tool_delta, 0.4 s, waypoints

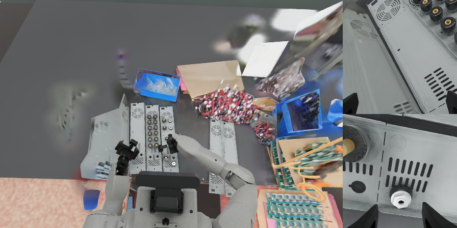R 41 1298 403, 0 100 -1, -26 1 96, 45. L -241 1181 391, 3 62 78, 84 41 -36, 90. Camera 1345, 2 89 46, 100 -2 0

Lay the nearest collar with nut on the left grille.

R498501525500500501501 L497500500500500500499
